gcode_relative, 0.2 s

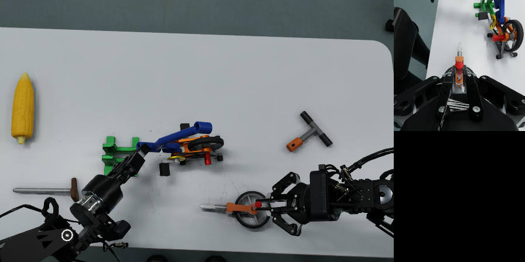R 283 -169 103, 3 77 -64, 100 -4 0, 15. L 406 101 97, 78 -51 -36, -3 54 -84, 23. Camera 158 -27 1044, 30 0 -95, 1 -100 0

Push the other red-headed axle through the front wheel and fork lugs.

T1 G91 G1 X0.7 Y-0.5 Z-10.3 A0.0 B0.0 C-0.2 S0.0
T2 G91 G1 X0.0 Y0.0 Z0.0 A0.0 B0.0 C0.0 S7.6
